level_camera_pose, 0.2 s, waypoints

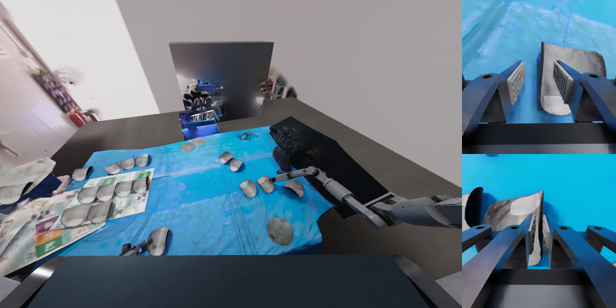R 303 805 578, -40 82 40, 87 21 45, 10. L -452 820 182, 19 72 67, 94 -34 10, 37. Base. Camera 869, 0 68 73, 100 0 0
R576701394460582540587521545010 L387705296519572567594466510037 B500500500

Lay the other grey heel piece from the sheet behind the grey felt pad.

R575703395459582540587521545000 L388707297519572566594466510039
